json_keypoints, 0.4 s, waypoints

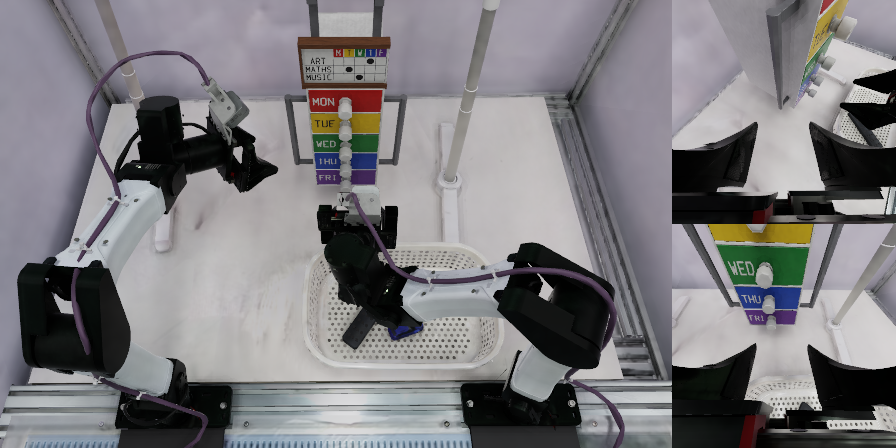R 311 -27 172, 99 -4 -10, -4 -100 2, 80. L 400 150 235, 53 -79 -30, -83 -55 -1, 79. Camera -175 0 944, 51 2 -86, 0 -100 -2
{"right": {"points": [191.3, -21.9, 184.5, 312.7, 22.5, 171.0, 308.4, -77.2, 173.1]}, "left": {"points": [337.0, 244.8, 270.7, 359.2, 122.2, 234.3, 441.8, 176.9, 234.9]}}

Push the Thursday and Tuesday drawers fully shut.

{"right": {"points": [186.5, -25.4, 190.0, 308.1, 19.2, 178.0, 303.5, -81.2, 178.3]}, "left": {"points": [317.5, 254.8, 269.5, 335.7, 131.6, 232.5, 420.4, 184.5, 232.8]}}
